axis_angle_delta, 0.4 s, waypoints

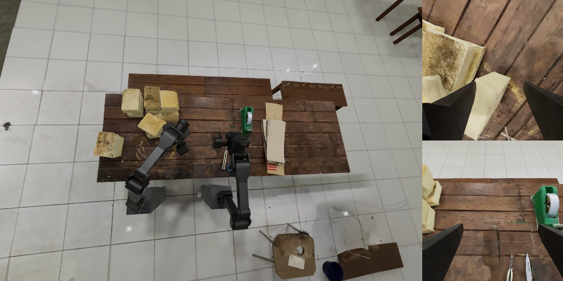R 350 -254 291, 77 1 -64, 1 -100 0, 86. L 360 23 174, 24 -8 -97, -83 -53 -17, 55. Camera 112 -21 1135, 24 -15 -96, -4 -99 15

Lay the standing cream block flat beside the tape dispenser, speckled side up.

right position: 0.0 0.0 0.0; rotation: -0.91 0.07 -0.41 0.1
left position: 0.6 5.0 -0.5; rotation: 0.28 0.25 -0.93 23.9; gripper: 8.4
